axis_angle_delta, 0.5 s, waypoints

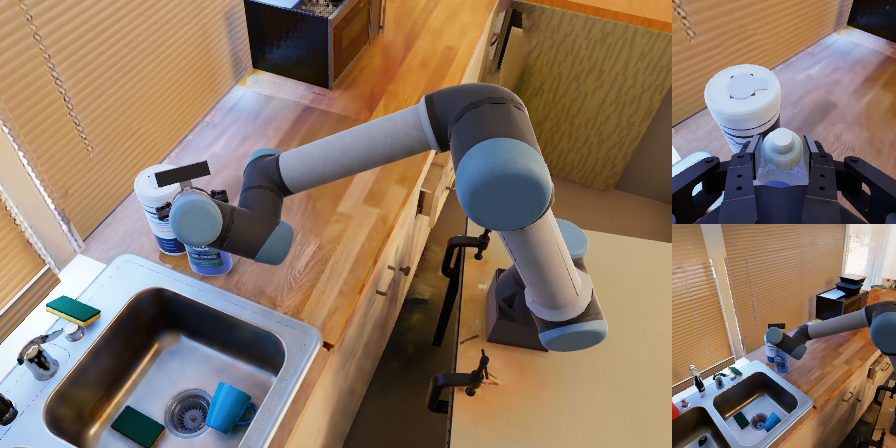R 729 73 492, 41 -67 -62, -85 -53 1, 35. Camera 303 741 1268, 13 -64 -75, -98 -19 0

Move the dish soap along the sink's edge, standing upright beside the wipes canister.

position: 0.0 -0.1 -0.1; rotation: -0.34 -0.91 -0.24 0.3; gripper: 0.0
